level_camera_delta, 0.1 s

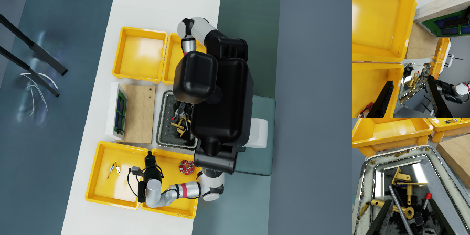R 27 1406 289, -20 73 -65, -92 9 39, 63. L -136 1312 49, -13 71 69, -14 -70 70, 63. Camera 1457, 0 98 20, 100 0 0

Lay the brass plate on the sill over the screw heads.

R499503499501500501468 L500500500500500500499
